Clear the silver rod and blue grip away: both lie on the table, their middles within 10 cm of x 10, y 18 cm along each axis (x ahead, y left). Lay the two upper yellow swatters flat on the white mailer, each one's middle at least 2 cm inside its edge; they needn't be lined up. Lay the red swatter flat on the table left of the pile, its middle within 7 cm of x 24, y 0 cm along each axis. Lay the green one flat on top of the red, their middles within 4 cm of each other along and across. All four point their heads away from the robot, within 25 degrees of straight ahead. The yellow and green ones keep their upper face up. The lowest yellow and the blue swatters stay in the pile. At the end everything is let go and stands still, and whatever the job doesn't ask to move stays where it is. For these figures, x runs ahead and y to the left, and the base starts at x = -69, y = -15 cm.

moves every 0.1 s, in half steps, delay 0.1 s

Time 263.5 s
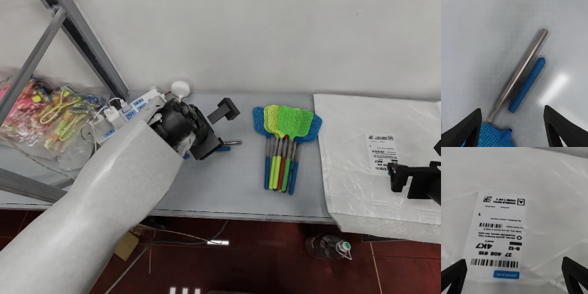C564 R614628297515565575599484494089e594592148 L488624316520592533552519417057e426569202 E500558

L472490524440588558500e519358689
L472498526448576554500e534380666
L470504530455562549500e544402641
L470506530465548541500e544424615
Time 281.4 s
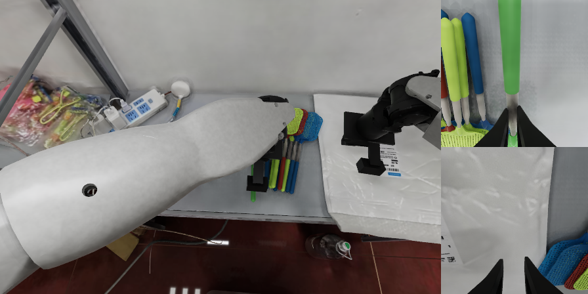C564 R575627312504599513402502519018e635545221 L514630305501599515400500508008e430541236 E500558

R347500493 L367510459498476500493
R361502494 L369510459498476502493
R373502493500500502500 L369508461498476502493
R410512498 L385506464500478500493
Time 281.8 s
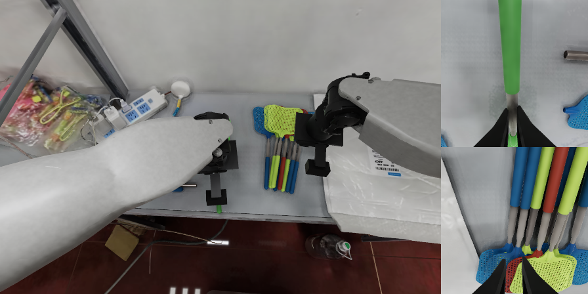C564 R548626312504599514402501519015e619549227 L488631298498599515400500491008e412538225 E500558

R440522502 L399506467500482500493e440486440
R472528502 L424506473498486500493e457492453
R494526506 L442510474498490500493
R498514504 L467508480500494500493
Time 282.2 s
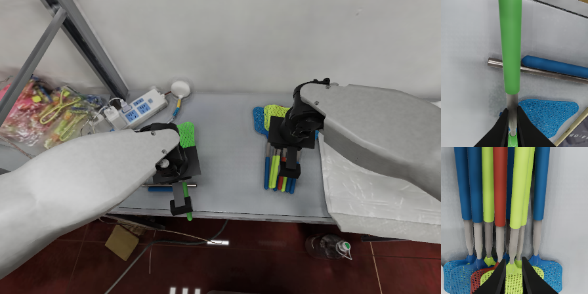C564 R536630312503599513402501519015e610551230 L469631294496599515402499478008e401535215 E500558

R496504502 L479504483
R496500500 L489502491
R496498500 L496502494
R496498500 L500502496
